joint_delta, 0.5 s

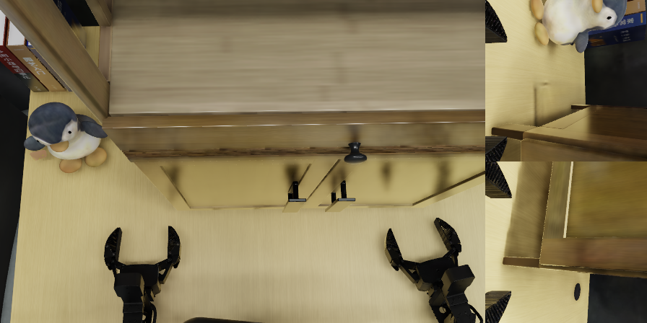R joints 24 -17 -11 -58 -18 -37 31, 295 -384 45, 92 20 -35, 21 -98 0, 105. L joints 36 11 -11 -88 6 -24 13, 291 220 75, 94 2 -35, 2 -100 0, 105. Camera 164 4 1199, 23 0 -97, -1 -100 0

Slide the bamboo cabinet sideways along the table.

R444485550547495499469500 L393484398650495442601500
